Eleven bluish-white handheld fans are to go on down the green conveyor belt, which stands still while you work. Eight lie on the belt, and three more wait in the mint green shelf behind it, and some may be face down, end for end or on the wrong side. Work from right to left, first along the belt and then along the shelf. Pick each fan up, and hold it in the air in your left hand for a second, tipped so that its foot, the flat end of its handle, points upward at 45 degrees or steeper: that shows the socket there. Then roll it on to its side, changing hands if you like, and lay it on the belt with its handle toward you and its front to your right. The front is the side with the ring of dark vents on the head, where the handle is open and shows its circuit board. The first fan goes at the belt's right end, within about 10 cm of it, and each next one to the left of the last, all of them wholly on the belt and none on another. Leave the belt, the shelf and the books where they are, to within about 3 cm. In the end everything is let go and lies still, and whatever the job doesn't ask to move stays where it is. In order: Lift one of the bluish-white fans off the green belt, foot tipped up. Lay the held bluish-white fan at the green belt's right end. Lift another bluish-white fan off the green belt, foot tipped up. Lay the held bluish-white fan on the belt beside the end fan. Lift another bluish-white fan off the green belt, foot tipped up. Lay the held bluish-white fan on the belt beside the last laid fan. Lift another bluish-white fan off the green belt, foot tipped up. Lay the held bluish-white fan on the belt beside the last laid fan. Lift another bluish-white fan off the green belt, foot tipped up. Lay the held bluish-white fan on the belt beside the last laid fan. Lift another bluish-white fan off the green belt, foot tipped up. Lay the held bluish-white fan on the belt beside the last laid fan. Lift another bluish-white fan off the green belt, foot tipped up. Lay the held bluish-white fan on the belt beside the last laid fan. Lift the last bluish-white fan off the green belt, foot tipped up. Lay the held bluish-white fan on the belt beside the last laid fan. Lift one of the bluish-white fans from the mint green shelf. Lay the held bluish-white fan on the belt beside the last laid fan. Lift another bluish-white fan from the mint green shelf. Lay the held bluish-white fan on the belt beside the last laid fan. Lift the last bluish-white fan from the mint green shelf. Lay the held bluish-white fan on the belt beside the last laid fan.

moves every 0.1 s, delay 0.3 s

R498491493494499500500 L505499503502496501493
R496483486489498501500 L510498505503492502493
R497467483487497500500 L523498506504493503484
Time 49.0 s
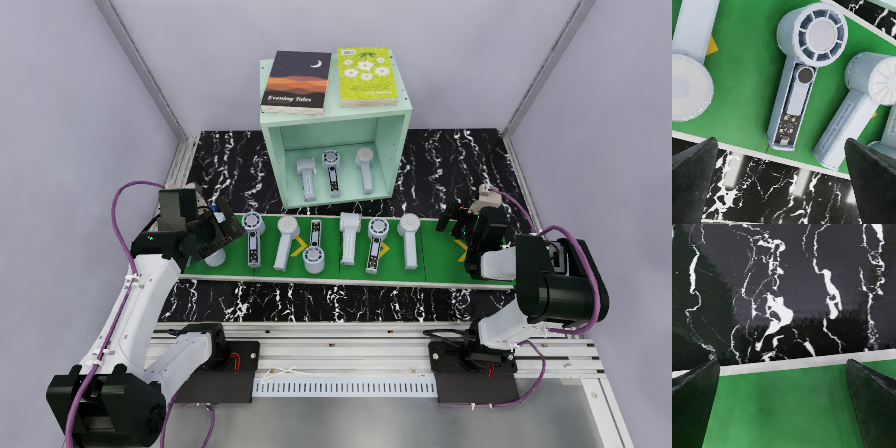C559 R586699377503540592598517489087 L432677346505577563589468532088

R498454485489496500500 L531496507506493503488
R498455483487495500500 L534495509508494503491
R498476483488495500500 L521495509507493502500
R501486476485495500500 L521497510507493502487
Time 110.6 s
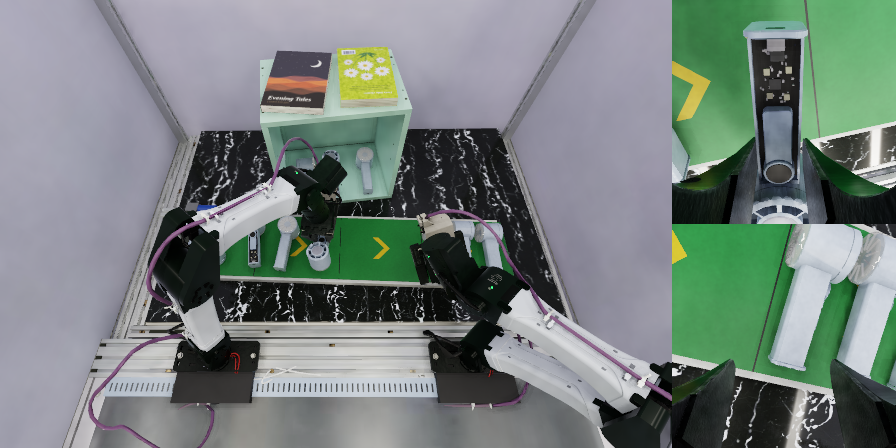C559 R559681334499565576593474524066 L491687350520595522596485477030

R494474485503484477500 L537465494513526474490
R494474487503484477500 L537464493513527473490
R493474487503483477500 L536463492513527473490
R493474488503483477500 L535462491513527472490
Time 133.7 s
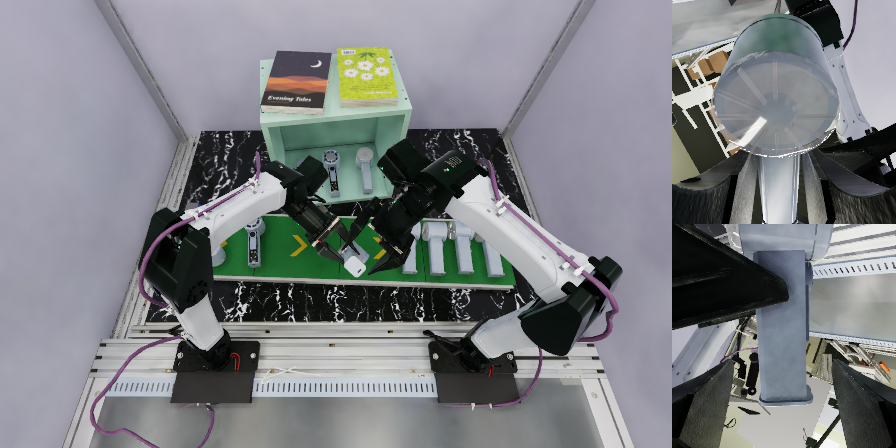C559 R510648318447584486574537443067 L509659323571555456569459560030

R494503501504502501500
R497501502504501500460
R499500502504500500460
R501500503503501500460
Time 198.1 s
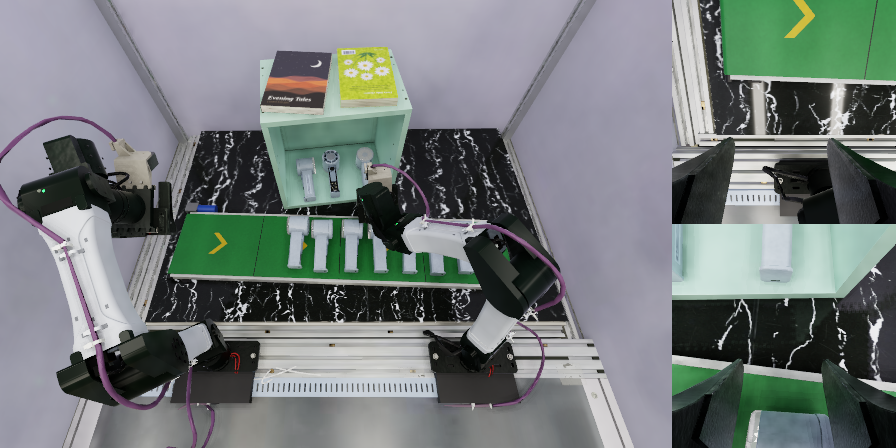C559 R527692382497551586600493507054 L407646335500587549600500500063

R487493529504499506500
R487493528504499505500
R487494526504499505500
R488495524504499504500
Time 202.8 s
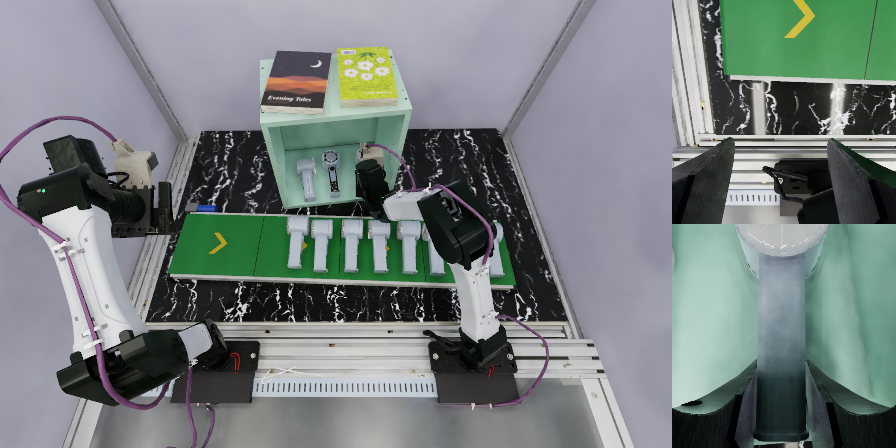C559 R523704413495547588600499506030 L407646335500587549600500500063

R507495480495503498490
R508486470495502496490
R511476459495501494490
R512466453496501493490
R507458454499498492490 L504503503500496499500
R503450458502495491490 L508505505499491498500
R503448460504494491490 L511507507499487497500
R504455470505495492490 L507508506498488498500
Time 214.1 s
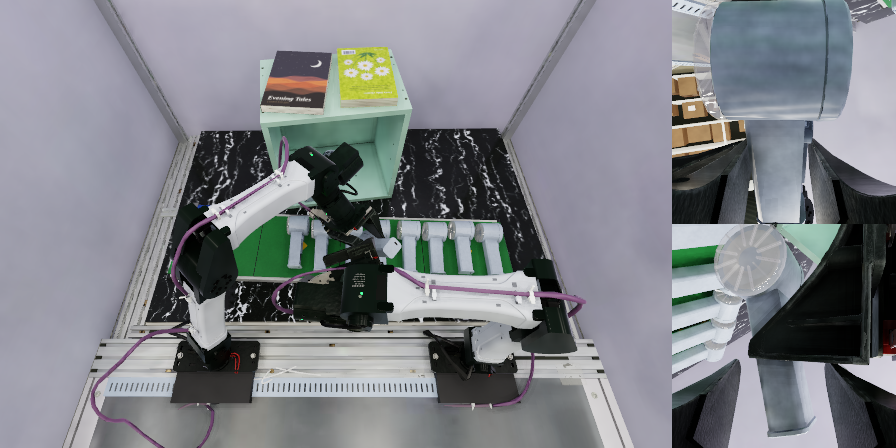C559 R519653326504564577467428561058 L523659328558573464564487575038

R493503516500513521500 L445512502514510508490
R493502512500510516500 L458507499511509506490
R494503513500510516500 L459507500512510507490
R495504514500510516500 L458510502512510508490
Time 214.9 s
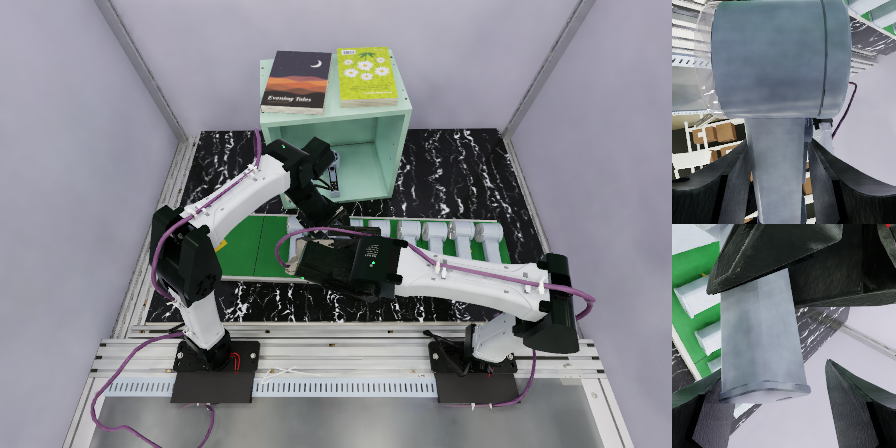C559 R515656333496568573509428568059 L504663334548584475574477563038

R495506519501513517500 L456513510515511509490
R492509521500514519500 L453512514517511510490
R489512522499514520500 L453512518519512510490
R488514520499512519500 L459513516517512510490
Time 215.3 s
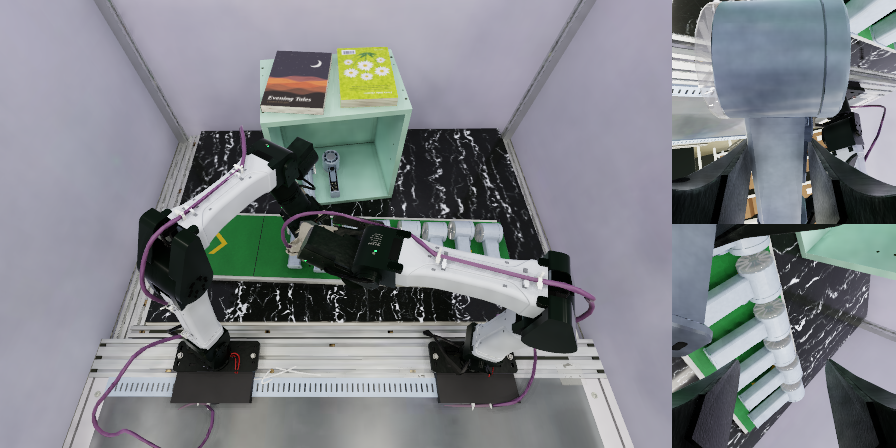C559 R516656338497568574524429566059 L491668336539590480581477554038

R487518522498513520500 L458514518518512511490
R485521524497513520500 L457514521519513511490
R485520522498512518500 L463512519517511510490
R482523525497513519500 L461512521518512511490
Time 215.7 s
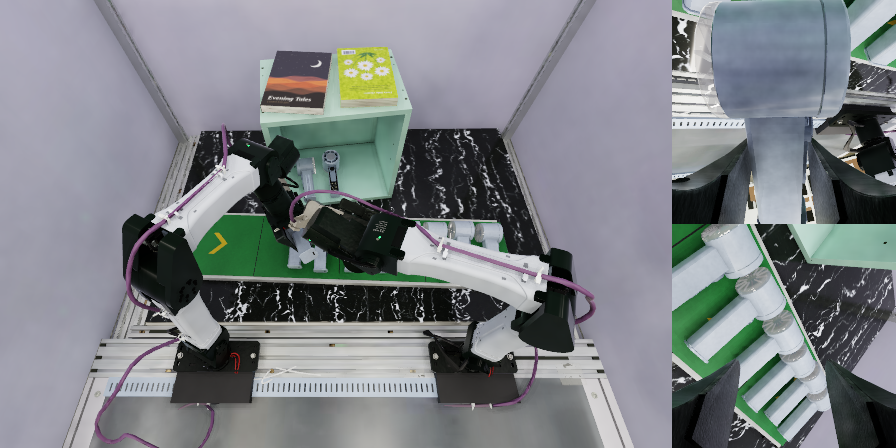C559 R515658343495567574543435562059 L479671339530595489588477543038

R480527526497514520500 L460512524520514512490
R482525522497512516500 L468510520517512510490
R482527526497514518500 L466509523518512511490
R481528529497515520500 L465508525519513512490
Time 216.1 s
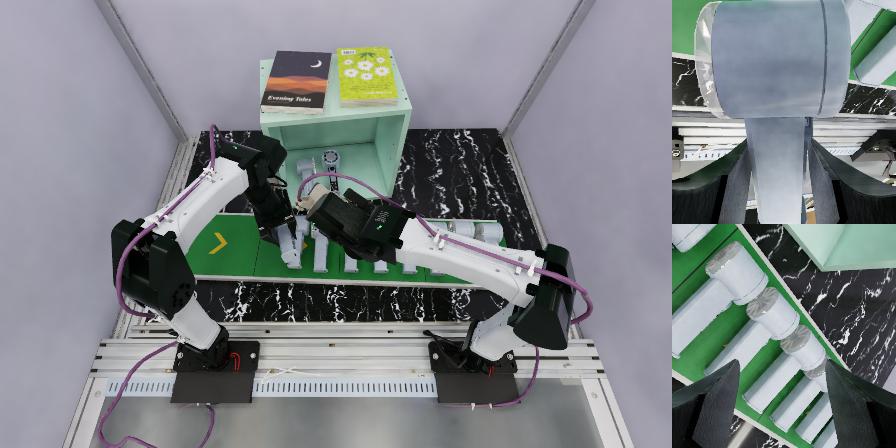C559 R513661349493567574560444557059 L468675343521598500593480530038

R478531535497517523500 L463509527520514513490
R478534539497519525500 L461509528521514514490
R475535540497519526500 L465507529521514513490
R472534540498519526500 L468507529521513513490
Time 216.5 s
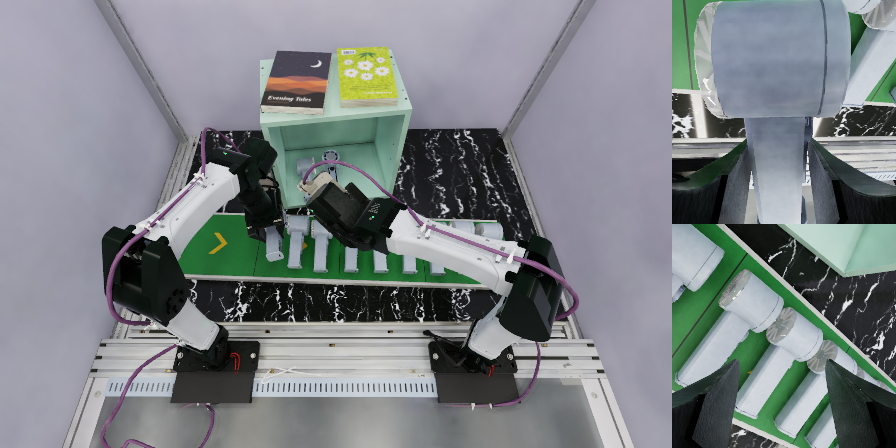C559 R510667356492568573575456549059 L459678347513599510598485516038

R472533539498518525500 L475509528519511511490
R472530540499518524500 L480512527517509509490
R473523539500516523500 L488515523514505506490
R473518539501515522500 L494516520511502504490
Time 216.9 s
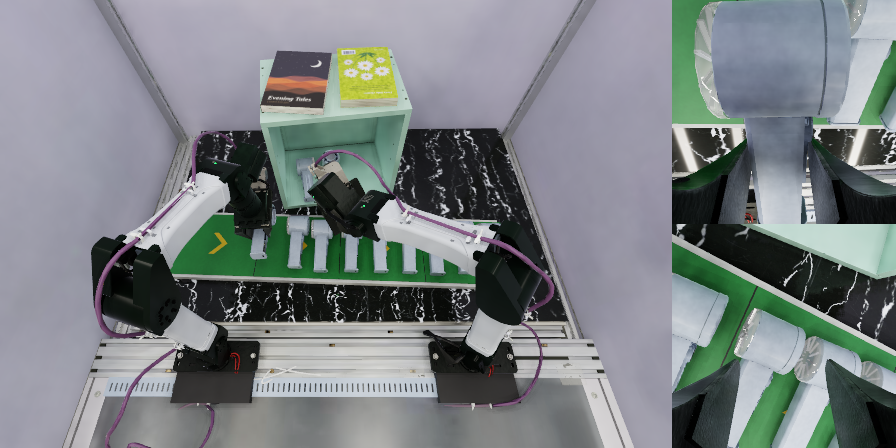C559 R507677366493570571590474535059 L450681351506597522600494501038

R477515537502512518500 L498515516510500502490
R480515536502509515500 L501514515509498501490
R484513534501506510500 L501514514508498501490
R486512533501504507500 L502512513507498501490
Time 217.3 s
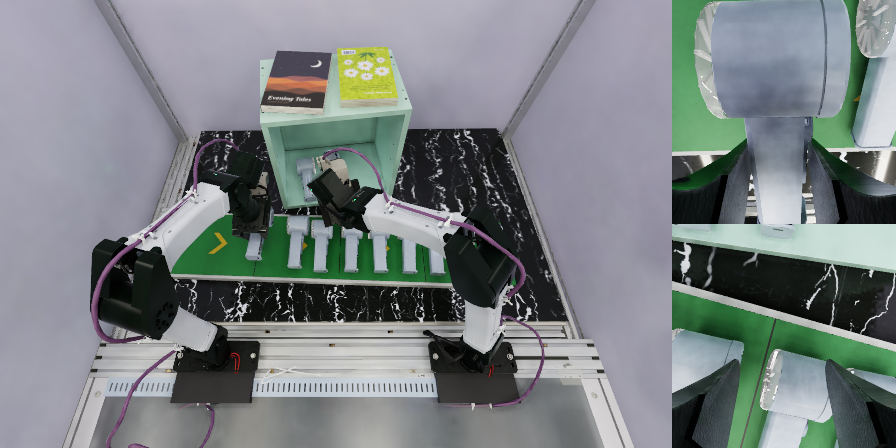C559 R502687374493571570597489521059 L447687353504596528600498495038

R488509532501503505500 L502511513507498501490
R491509530501501503500 L503512512506498502490
R493508527501501503500 L503513511505498502490
R494508526 L503513511504498502490
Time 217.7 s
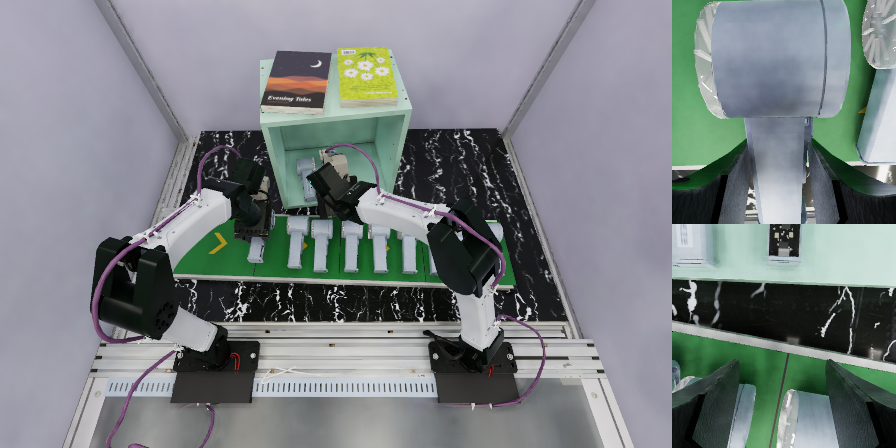C559 R500691382492571570599496515059 L447691353504595530600498494038

R495507525 L502514508503498502490
R494507524 L500516504501498503490
R495507523 L500514504501498503490
R495507521 L500510505502497503490
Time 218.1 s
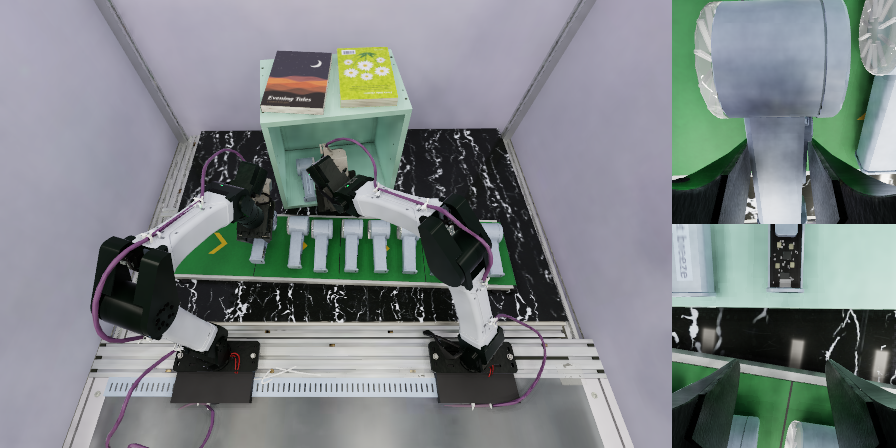C559 R499692387492571570599498513059 L448693354504595531600498493038

R497507517 L500507508503497502490
R497507516 L499506508503497502490
R498508515 L499506508503497502490
R497507515 L499506508503497502490
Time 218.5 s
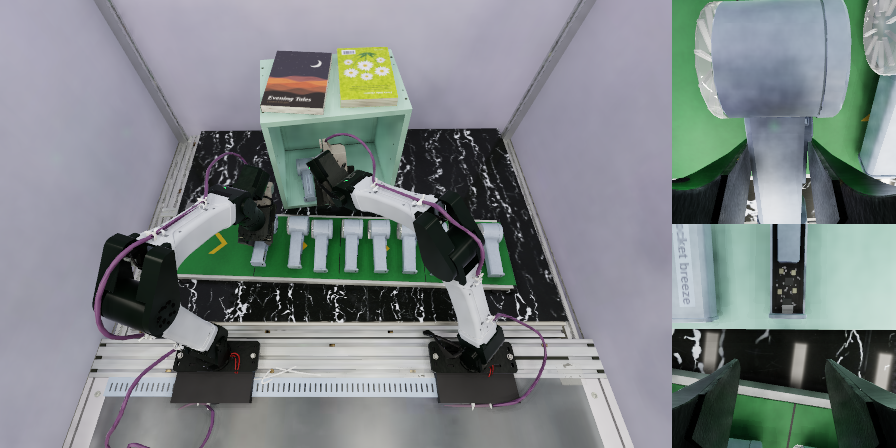C559 R498693392492571570599499513059 L448696353504595530600498493038

R498508515501500499500 L499506507502498502490
R499508515501501500500 L500504505
R499507514 L500502503
R500507512
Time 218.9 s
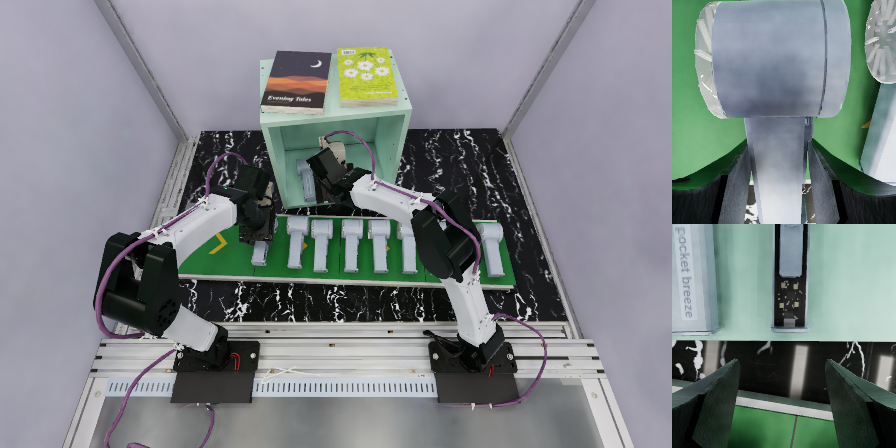C559 R497693395491570571599499513059 L448696354503595531600499494038

R500506510
R501506509
R501507508
R501507508
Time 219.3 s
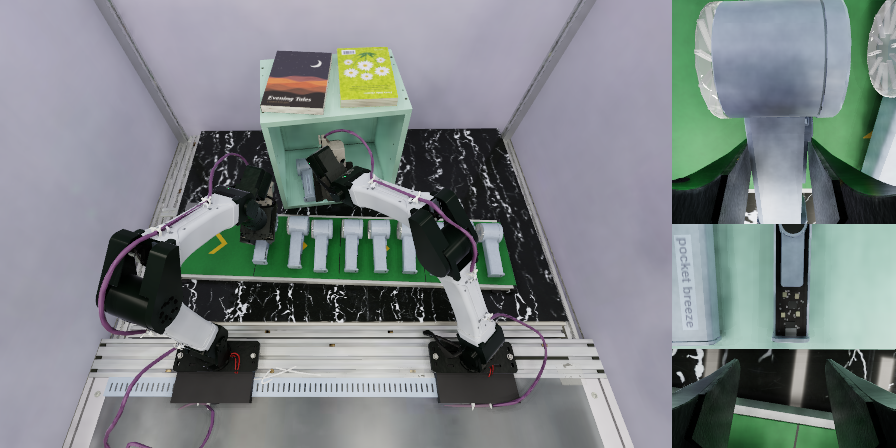C559 R496693396491570571599499513059 L448697355501595532600500495038

R500506507
R500504505
R498499503
R498497502
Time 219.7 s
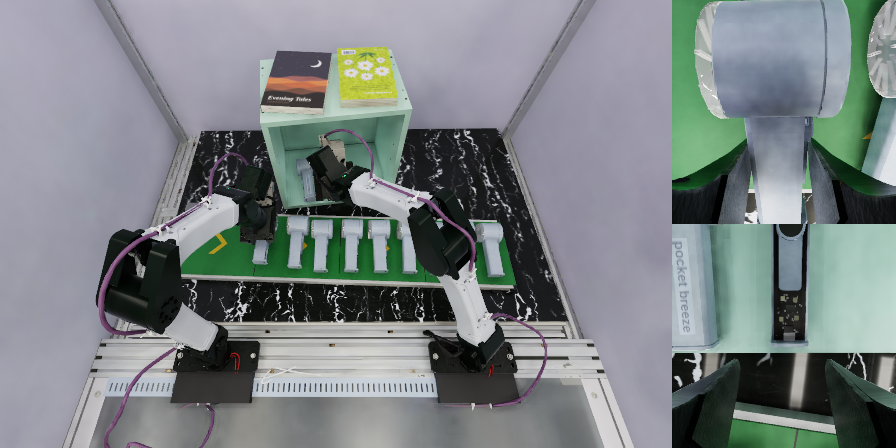C559 R497694397492570571599499512059 L448697355501595532600500495038

R498496502
R498496502
R498497502
R498497501
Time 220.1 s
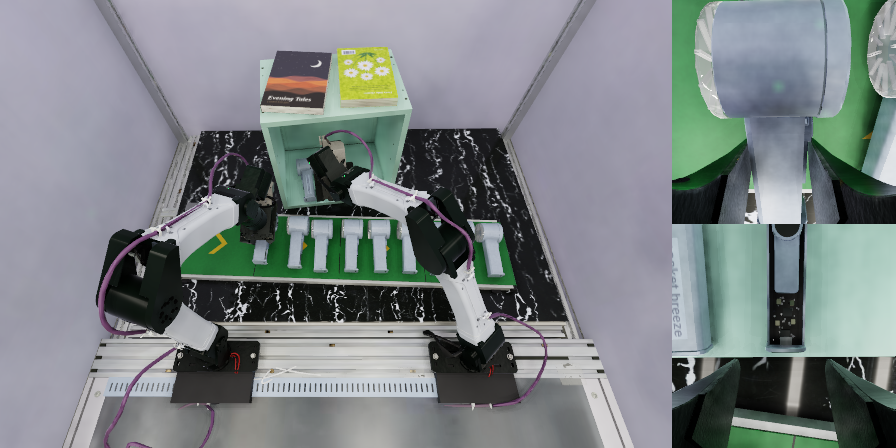C559 R497696398493571570599498512059 L448697355501595532600500495038

R499498501
hold
hold
hold
R499506506501500500500 L504504497502500499490
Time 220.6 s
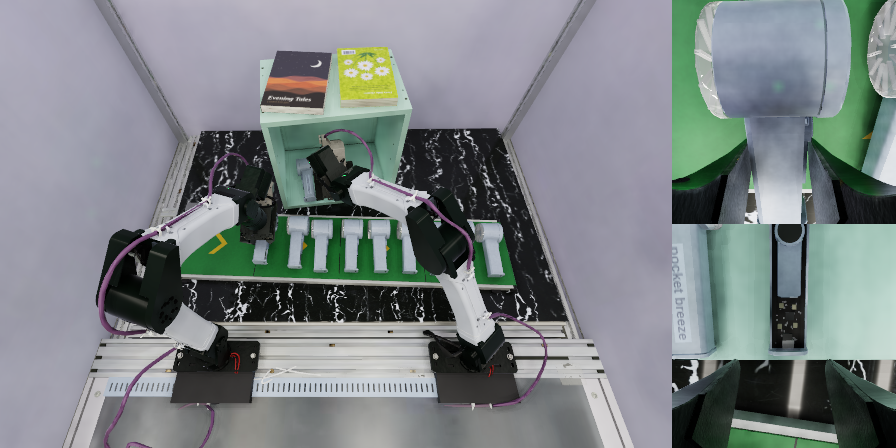C559 R497695398492570571599499512059 L448697355501595532600500495038

R498512512502500501500 L508508496505500499490
R498520517 L510511497506500498490
R500527519 L511506503509499498490
R501526517499500499500 L509500511510498497490
R501521514 L508502512508499497490
